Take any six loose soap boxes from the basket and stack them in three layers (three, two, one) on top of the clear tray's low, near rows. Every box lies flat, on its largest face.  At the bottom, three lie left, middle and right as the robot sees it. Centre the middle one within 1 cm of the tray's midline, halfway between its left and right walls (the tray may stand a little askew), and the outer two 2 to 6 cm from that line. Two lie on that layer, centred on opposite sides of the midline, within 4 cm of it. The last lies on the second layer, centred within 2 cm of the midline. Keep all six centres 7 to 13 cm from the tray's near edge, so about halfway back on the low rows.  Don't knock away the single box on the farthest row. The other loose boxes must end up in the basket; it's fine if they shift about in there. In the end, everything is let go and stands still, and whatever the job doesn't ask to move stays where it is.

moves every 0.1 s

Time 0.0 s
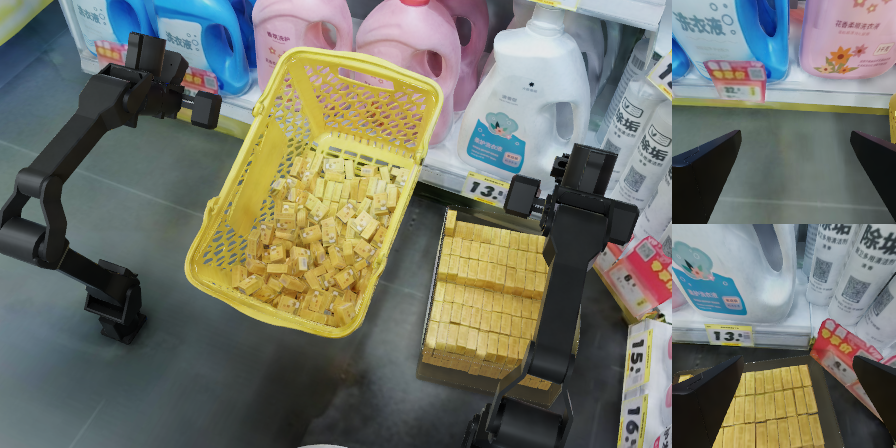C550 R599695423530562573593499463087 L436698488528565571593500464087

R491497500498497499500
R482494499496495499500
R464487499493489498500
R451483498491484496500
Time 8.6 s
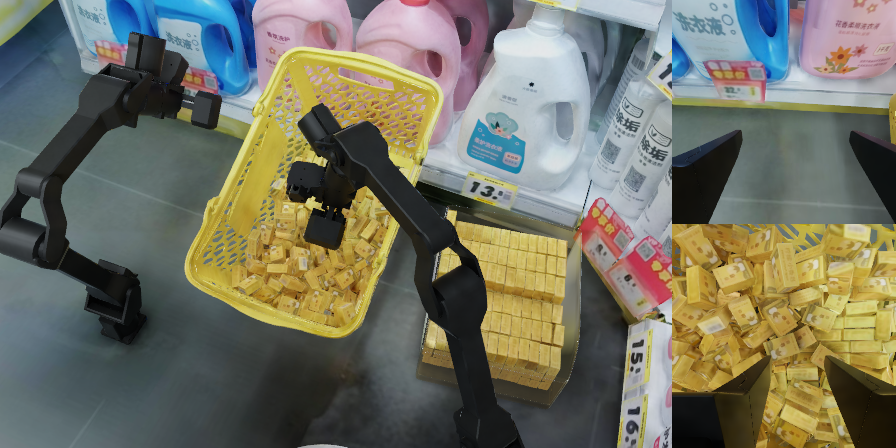C550 R499721437479595524522480596042 L436698488528565571593500464086

R478520503489477514500
R486515502492484510500
R491511501495490507500
R496505500498495504500
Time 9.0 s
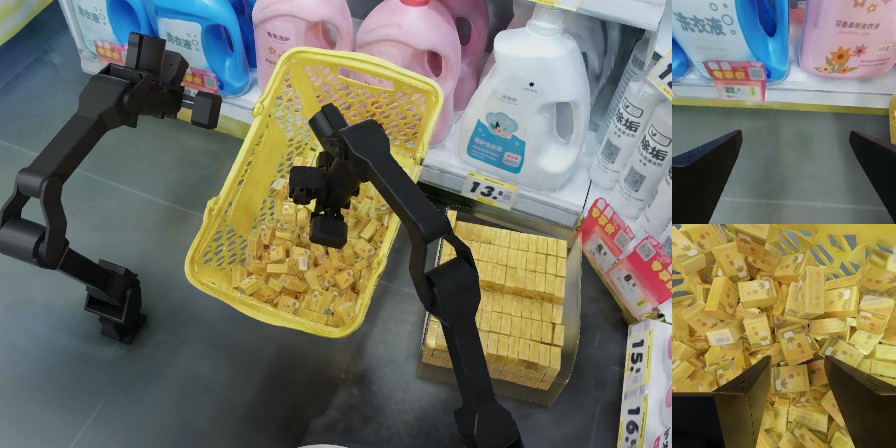C550 R494727437464593509505492600042 L436698488528565571593500464086

hold
hold
hold
hold
R497510502500500499500
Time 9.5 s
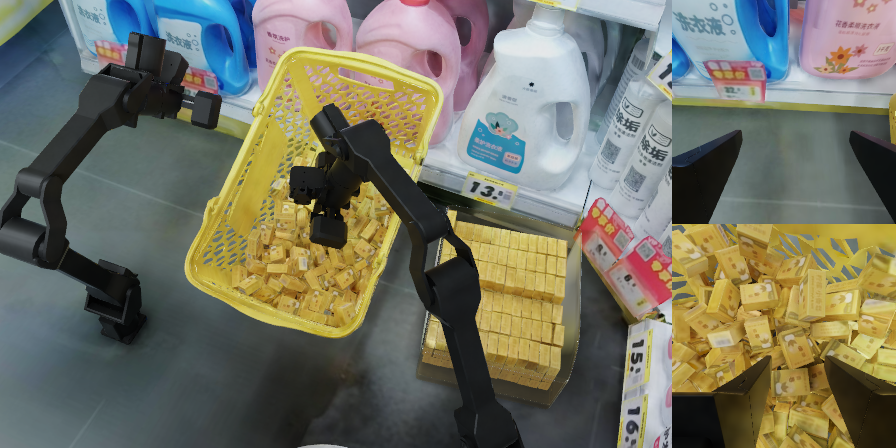C550 R494727437463592508504493600042 L436698488528565571593500464086

R493519503
R492522503501501499500
R492520502
R495513502
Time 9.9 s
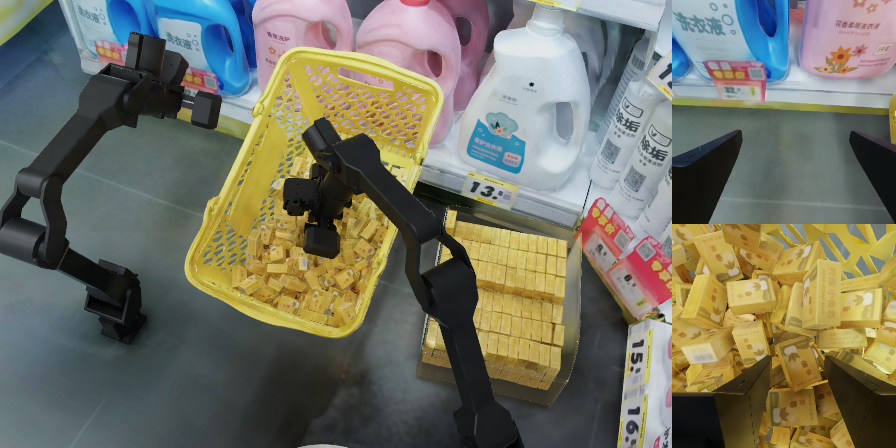C550 R491735438464593509504491600042 L436698488528565571593500464086

R495508501
R498505501
R499502501
R500502500499500499476
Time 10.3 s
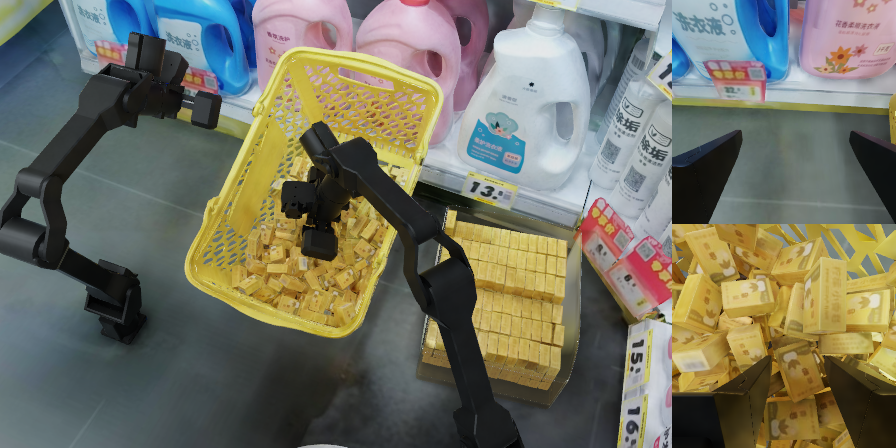C550 R490737439464593509504492600035 L436698488528565571593500464086

R500501500499500499476
R499500500500499500490
hold
R501495499
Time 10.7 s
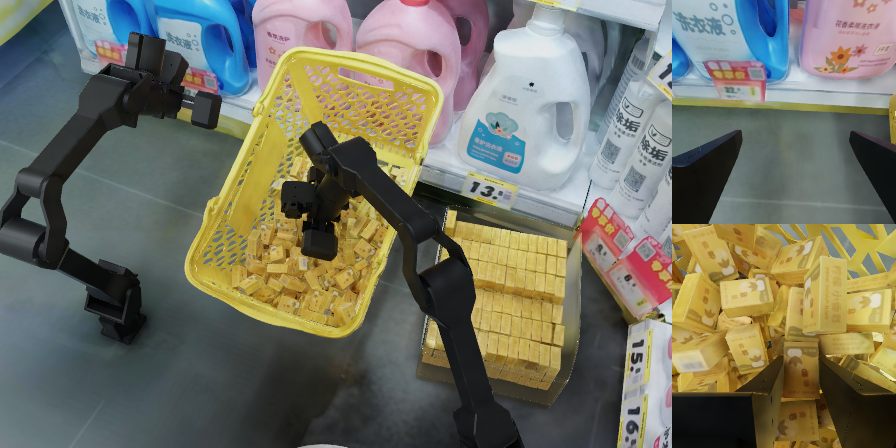C550 R490737439464593509504492600023 L436698488528565571593500464086

R501488499
R502479500502500500506
R502474500505500499500
R505466500511499498500
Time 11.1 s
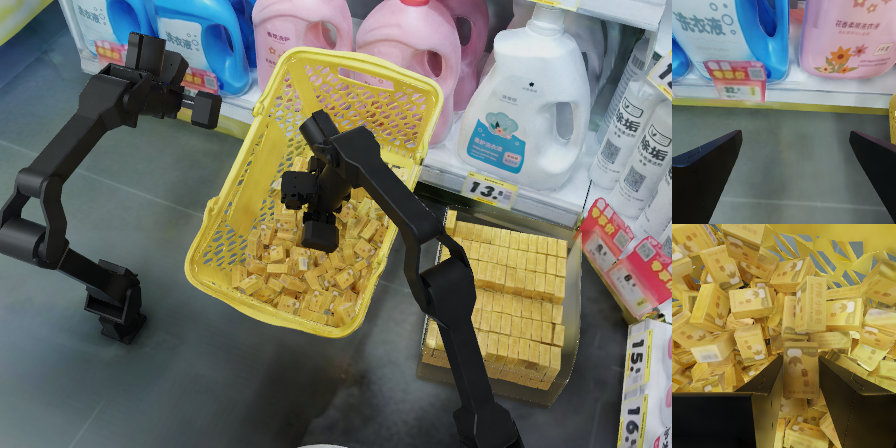C550 R491728439465593513504487599023 L436698488528565571593500464086

R506460499516499498500
R505467499514499499500
R505477499510500499500
R503490499504500499500
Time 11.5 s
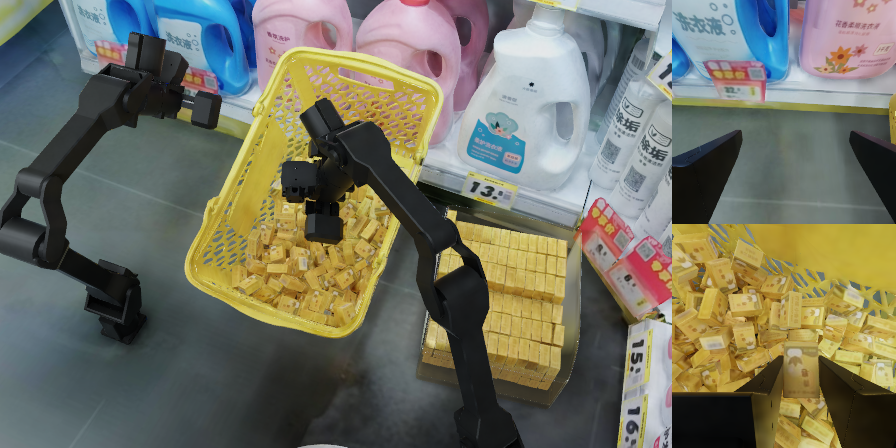C550 R493717439466590528502471596023 L436698488528565571593500464086

R502498500
hold
hold
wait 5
R502491498502502502500
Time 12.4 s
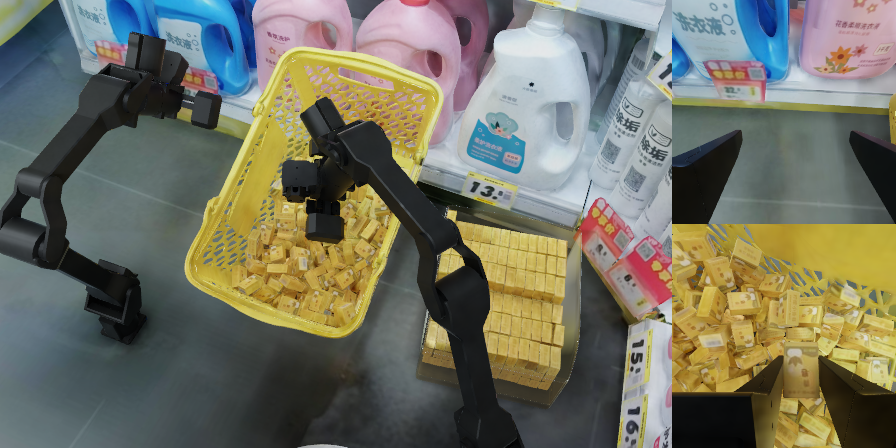C550 R493716439466589529502470595023 L436698488528565571593500464086

R505482497503505504500
R513468489505509506500
R520458483506513508500
R527453473505516510500
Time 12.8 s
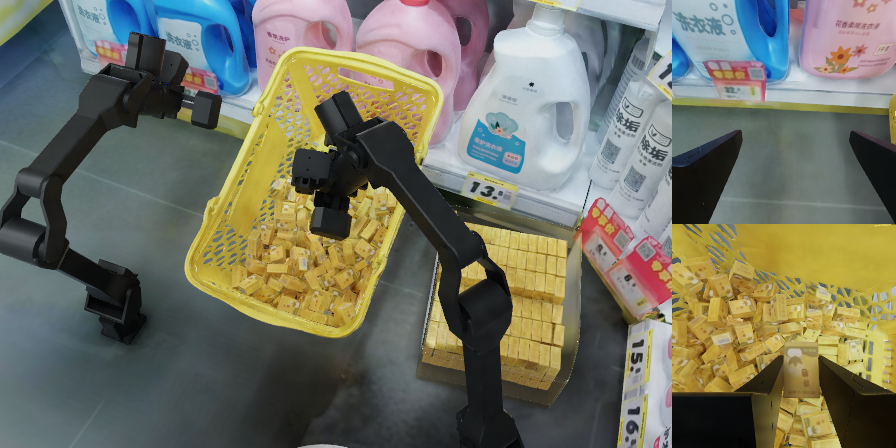C550 R499702434463584540518464592023 L436698488528565571593500464086

R531452467505517511500
R537457463504518512500
R540461461504518513500
R547473461503520512500
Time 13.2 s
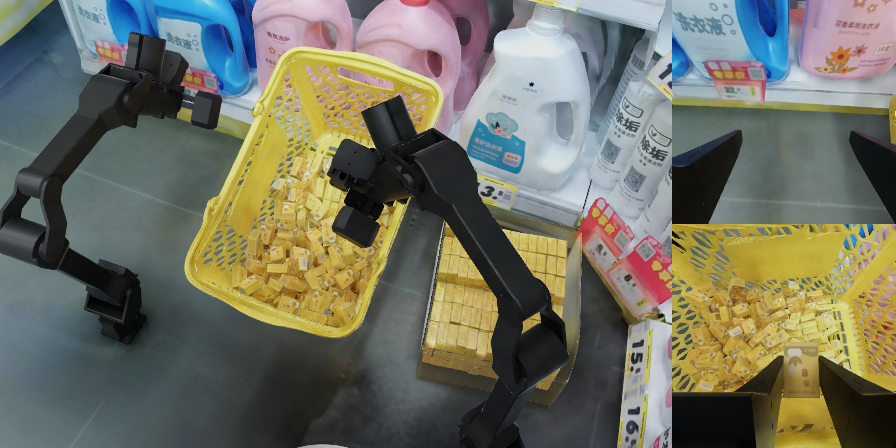C550 R514684419462574555546464581023 L436698488528565571593500464086

R552483462502522512500
R557502467499525510500
R559515471497527509500
R557530477494529507500
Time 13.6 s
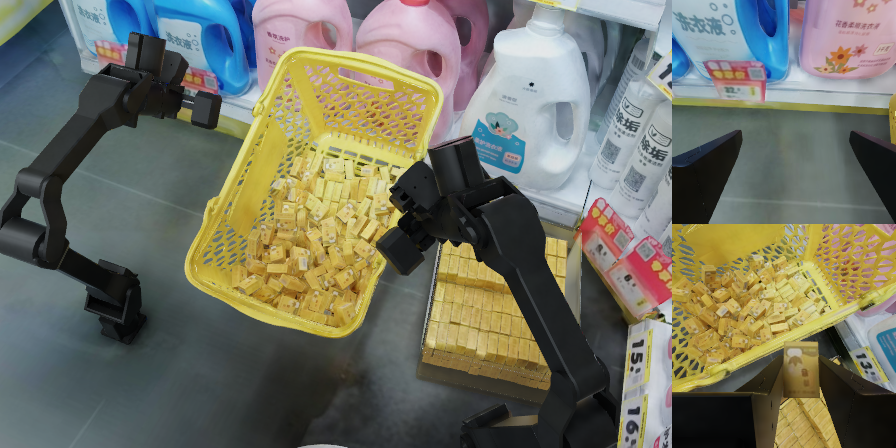C550 R537685406474571566576473559023 L436698488528565571593500464086

R555538482493530506500
R552545485491530504500
R550548487491530503500
R546551489490530503500
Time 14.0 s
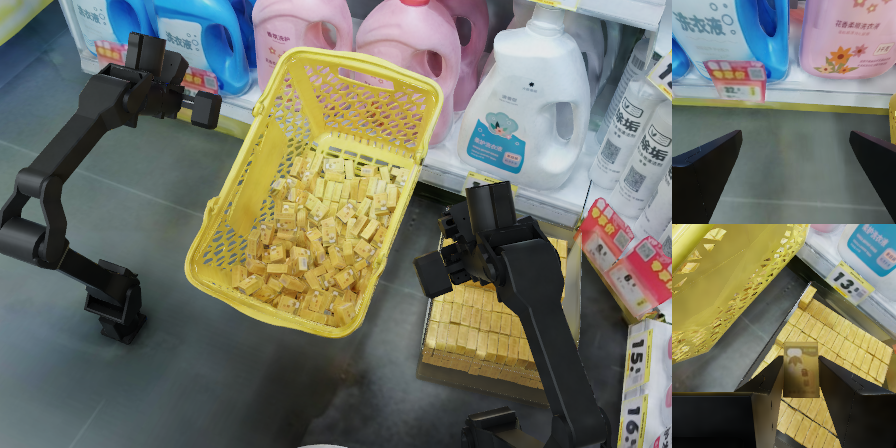C550 R558703400498578563595482525023 L436698488528565571593500464086

R544553489490531503500
R539553490490529503500
R535554491491527504500
R523545494493520504500
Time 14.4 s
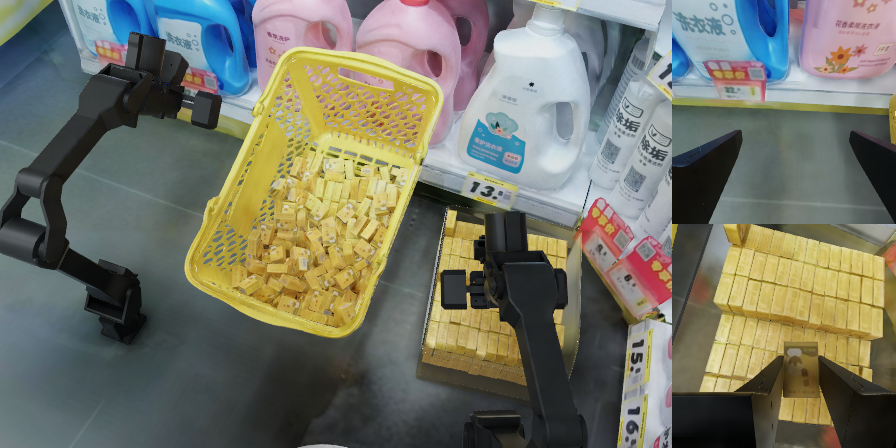C550 R573724396517585549599487489023 L436698488528565571593500464086

R514536496494514503500
R506524498496508502500
R503518499497505502500
R501513500
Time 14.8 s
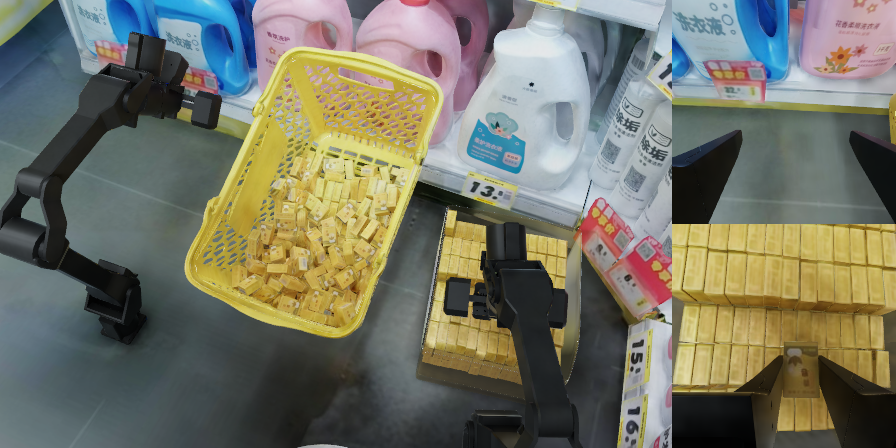C550 R576733395520588543597489479023 L436698488528565571593500464086

R501513499
R500507499
R500503500
hold
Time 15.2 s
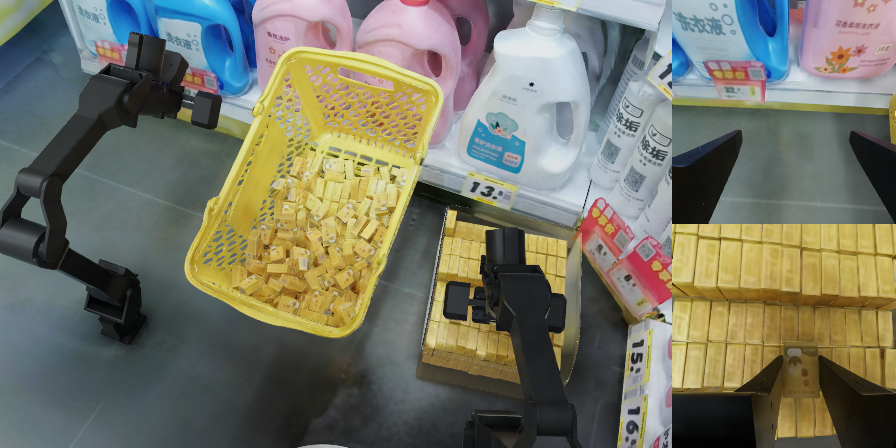C550 R576736395519589542597489478023 L436698488528565571593500464086

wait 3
R499502500501500502500
R499504499502500504500
R499505500502500505500
R500505500502499504500
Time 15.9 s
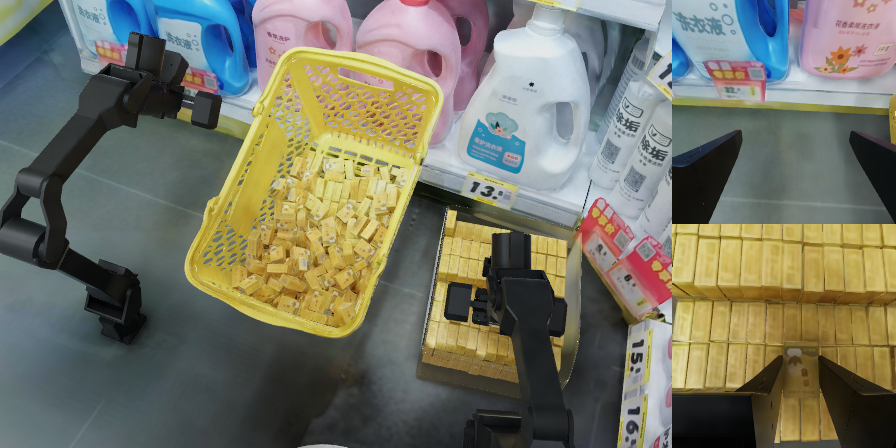C550 R575737394515588544597495478023 L436698488528565571593500464086

R500505500502499504500
R500504500502500504500
R499504500502500505500
R499504500501500505500
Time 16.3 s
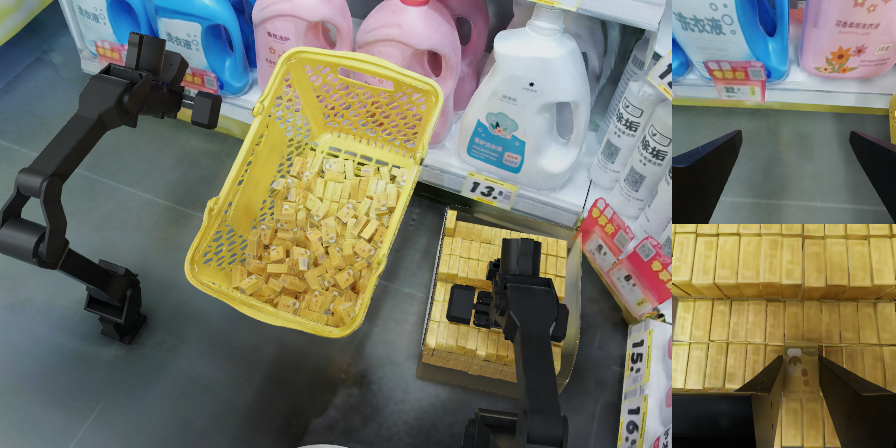C550 R575739394509588546597501478023 L436698488528565571593500464086

R500502500501500503514
R499500500500500501514
R500500500500500500509
hold
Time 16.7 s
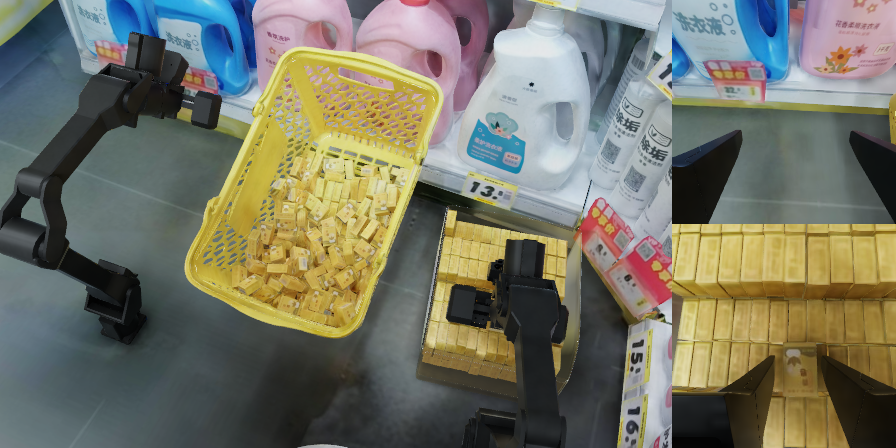C550 R575739394507588547598504478036 L436698488528565571593500464086

R501493500
R499486500
R499472500501498497500
R498462500501496494500
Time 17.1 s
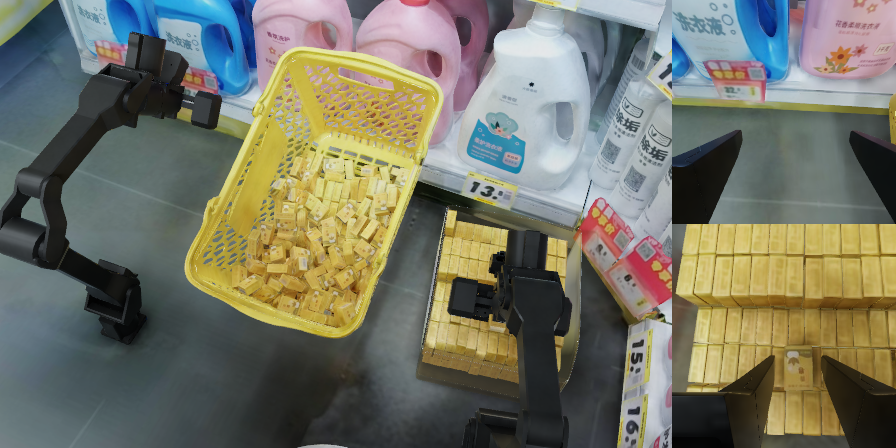C550 R575731395509587548598501480036 L436698488528565571593500464086

R484449502502487491500
R470443504504478489500
R458443505505472490500
R453446506505471492500
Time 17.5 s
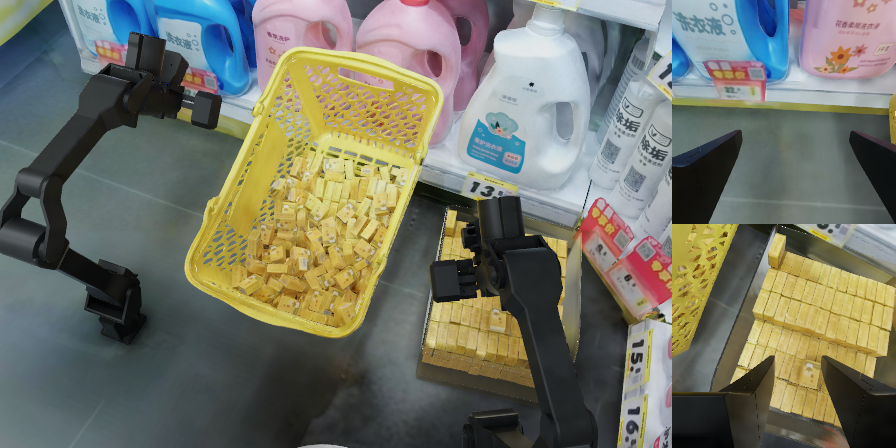C550 R562710397504584555599489511036 L436698488528565571593500464086

R447450506506471493500
R445452507507471493500
R442457510506473492500
R440461512506474491500
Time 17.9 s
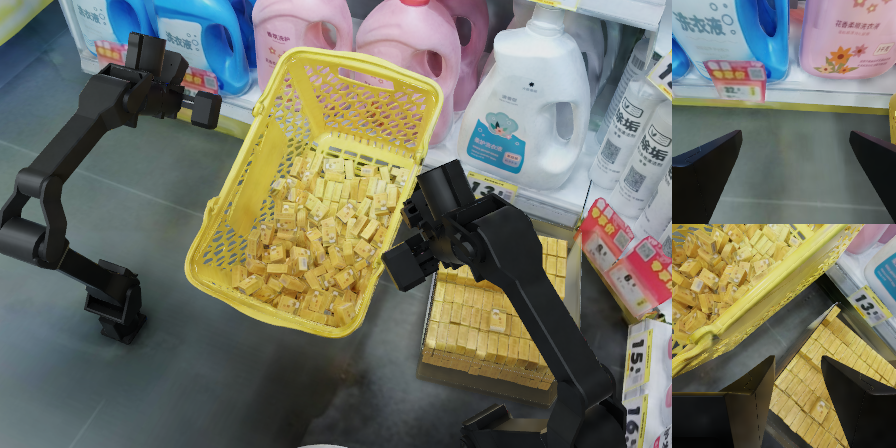C550 R539691401489579560585476547036 L436698488528565571593500464086

R438476518504478489500
R437489523501484488500
R441511530497491487500
R447526535495497487500
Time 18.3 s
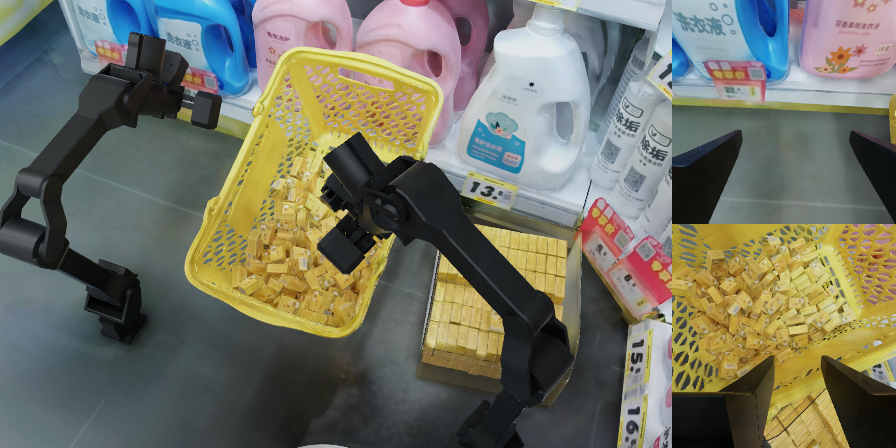C550 R514690411491582557569464563036 L436698488528565571593500464086

R457541537494505489500
R464548537494510491500
R475554537495522501500
R483556538496531509500
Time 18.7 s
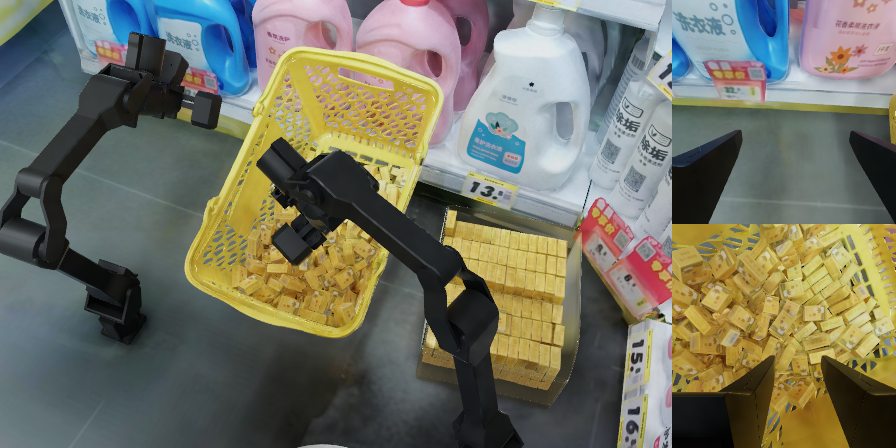C550 R501711425507586550578463551036 L436698488528565571593500464086

R492548530497535517500
R497539523498535520500
R500524514499527517500
R500515508499518513500
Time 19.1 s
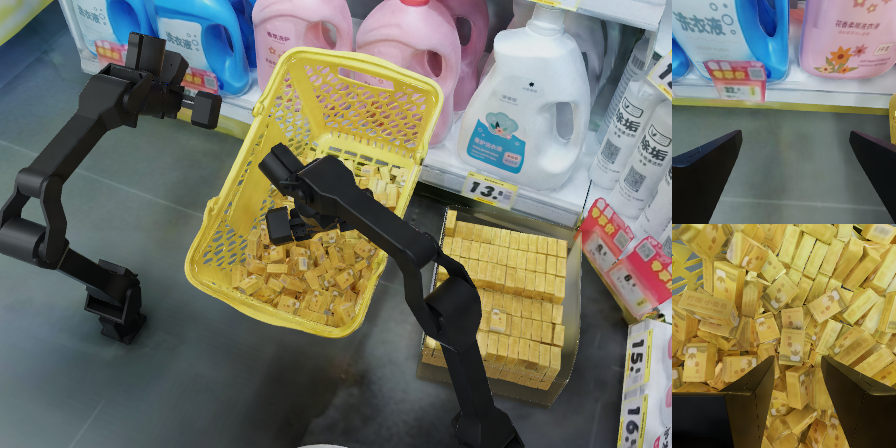C550 R501725433509589545598485512036 L436698488528565571593500464086

R500506503499508506500
R500502501500503502500
hold
hold
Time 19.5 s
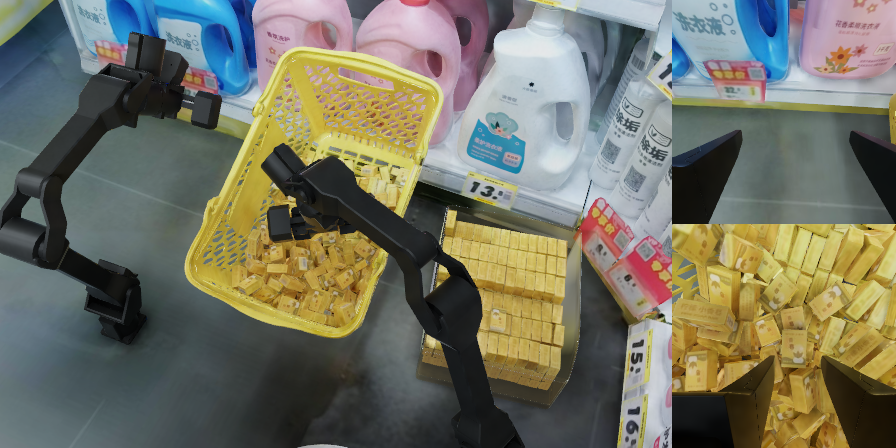C550 R500726433508589544599488507036 L436698488528565571593500464086

hold
hold
R500506503
R500513507499499500500
R501518509
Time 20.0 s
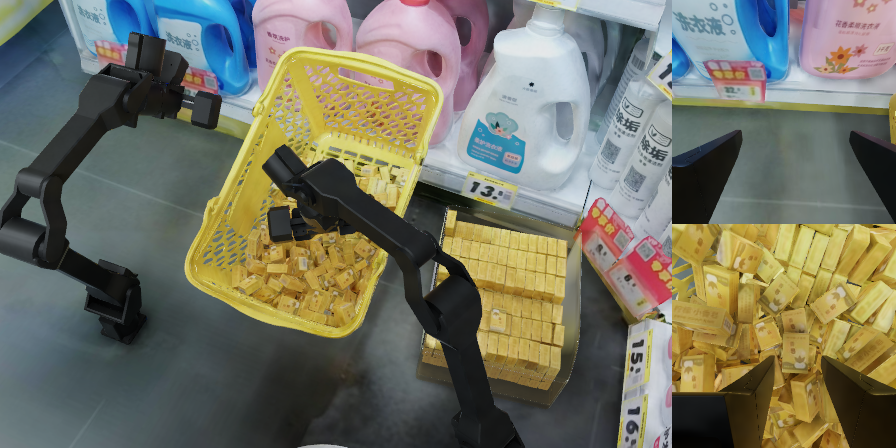C550 R501729435507589544599488508036 L436698488528565571593500464086

R501520510498500501500
R500516508
R500512506
R501508504
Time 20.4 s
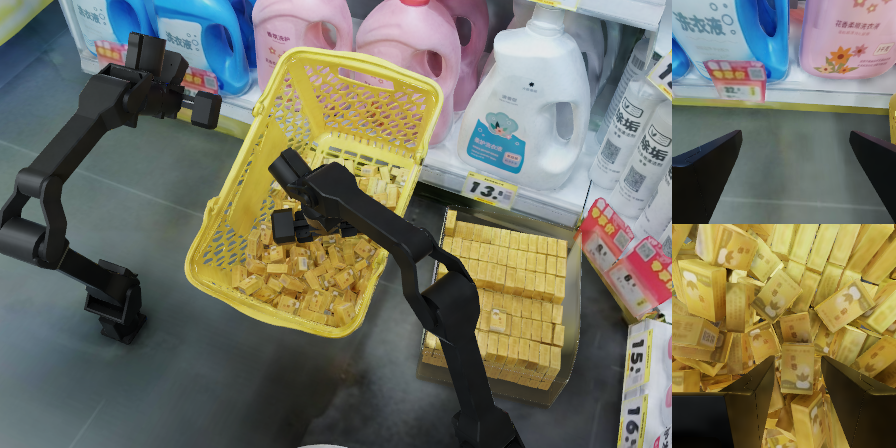C550 R501735438506590543599489508036 L436698488528565571593500464086

R500507503
R500505502
R500502501
R500501500500500499482
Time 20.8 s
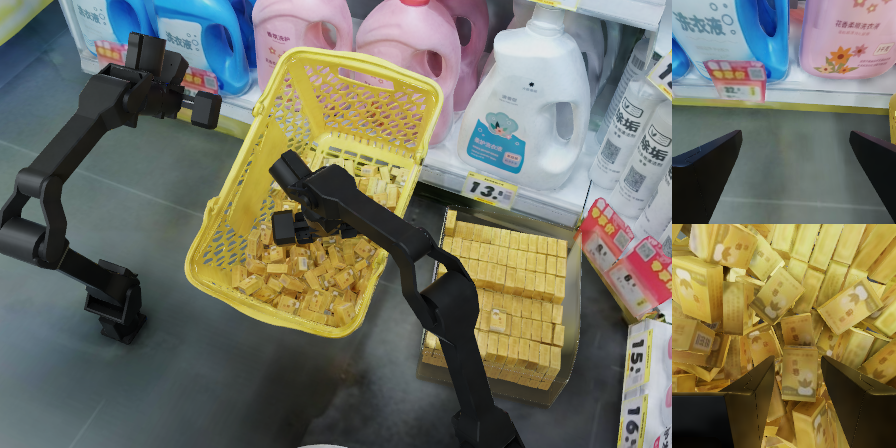C550 R501737439506590543599489508031 L436698488528565571593500464086

R500501500500500500482
R500501501500500500493
R501501500500500500495
R499494498500499500495
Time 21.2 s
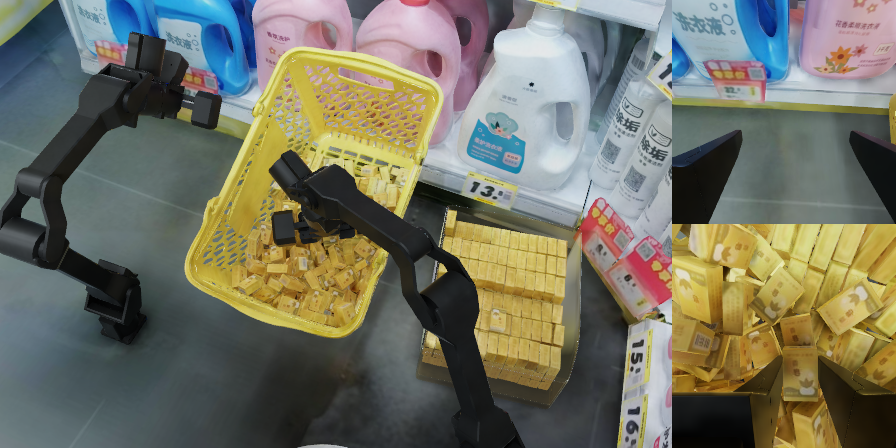C550 R501737439507590543599489508024 L436698488528565571593500464086

R499489496500500500495
R498480495501497498505
R497474494501495496500
R497467491502488491500
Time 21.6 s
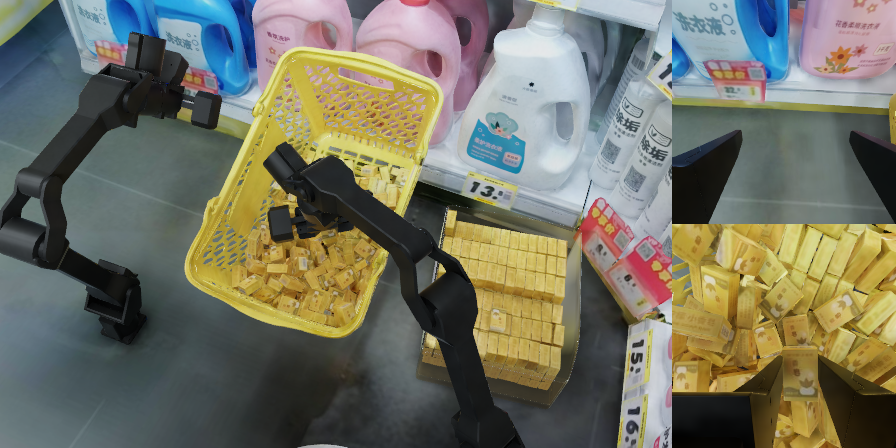C550 R500728437508590544598485514024 L436698488528565571593500464086

R497462489503481487500
R498469489503484489500
R499477491502490494500
R500489496501496498500
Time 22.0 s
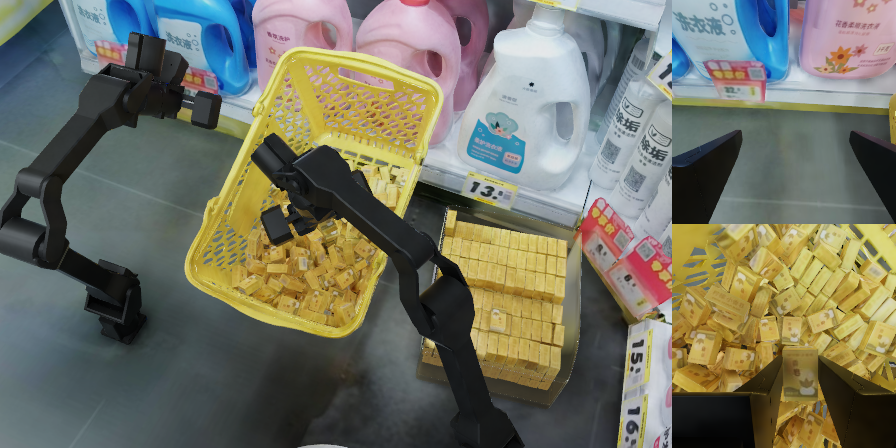C550 R499717433510587548591473531024 L436698488528565571593500464086

R500496499
hold
hold
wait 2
R501491496501498499500
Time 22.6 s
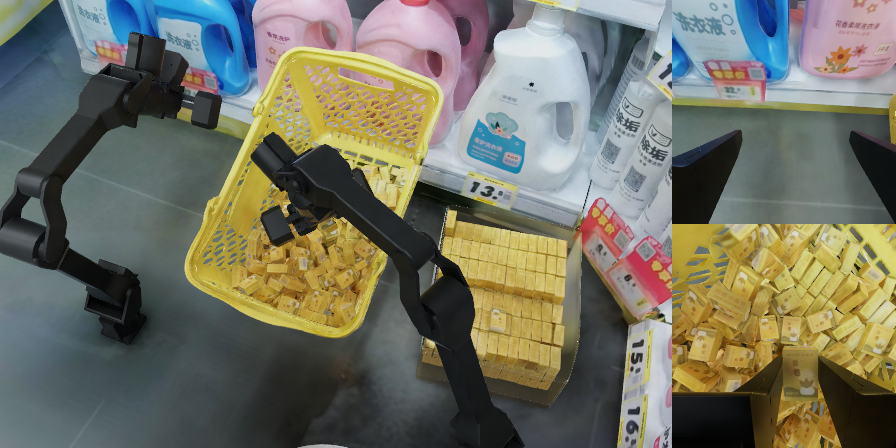C550 R499717433510587548590472533024 L436698488528565571593500464086

R500482491501495498500
R505465481503494501500
R510454474505494503500
R519448467505502512500
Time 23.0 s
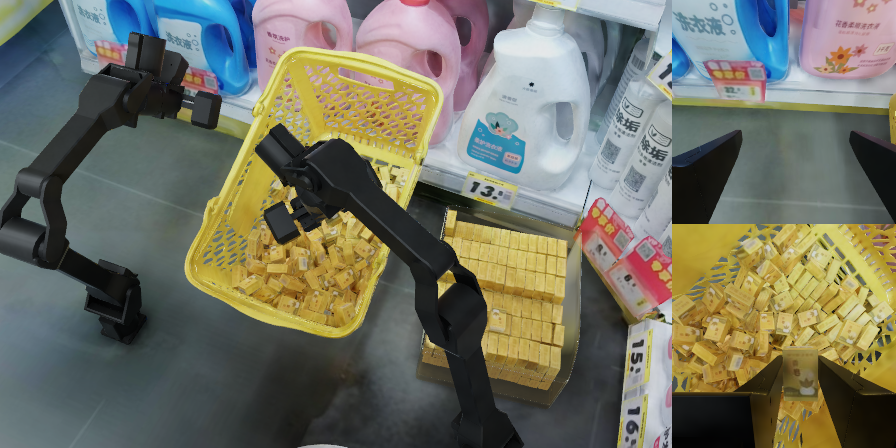C550 R502702425504585552589473537024 L436698488528565571593500464086

R527448463503509520500
R538456462501519527500
R545463463499524530500
R555479466497529527500
